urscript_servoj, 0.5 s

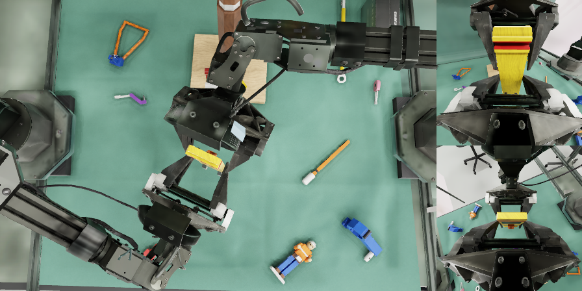R joints -7 19 -14 43 75 -80, -76 40 226, -63 26 -74, 41 91 -3, 65. L joints -38 27 9 76 95 -129, -78 41 190, 90 -41 -15, -41 -91 3, 52. Camera -154 8 795, 17 3 -98, 1 -100 -3
servoj([-0.1175, 0.3323, -0.2371, 0.7535, 1.3102, -1.3979]) # right
rq_move(34) # right
servoj([-0.6633, 0.4767, 0.1539, 1.3199, 1.6513, -2.2516]) # left
rq_move(75) # left

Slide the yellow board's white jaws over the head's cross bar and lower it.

servoj([-0.1185, 0.3325, -0.2379, 0.7544, 1.3103, -1.3985]) # right
rq_move(116) # right
servoj([-0.6629, 0.4766, 0.1529, 1.3223, 1.6488, -2.2480]) # left
rq_move(106) # left
